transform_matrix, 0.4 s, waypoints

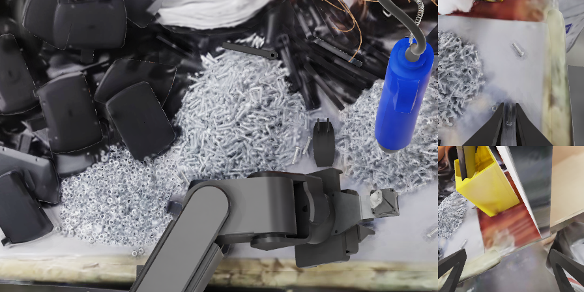R 441 -238 65, 77 0 -63, -33 -86 -39, 99. L 524 -35 16, 6 -61 -79, -100 -7 -1, 13. Camera 306 11 1139, 27 11 -96, 3 -99 -10
right matrix: 0.543 -0.326 0.774 0.441 -0.509 -0.861 -0.005 -0.238 0.668 -0.392 -0.633 0.065; gripper: 0.099
left matrix: 0.051 -0.997 0.056 0.524 -0.786 -0.075 -0.614 -0.035 0.616 -0.012 -0.788 0.016; gripper: 0.013

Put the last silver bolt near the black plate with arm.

right matrix: 0.543 -0.326 0.774 0.440 -0.509 -0.861 -0.005 -0.238 0.668 -0.391 -0.633 0.063
left matrix: 0.049 -0.997 0.058 0.526 -0.784 -0.074 -0.616 -0.034 0.619 -0.015 -0.785 0.028
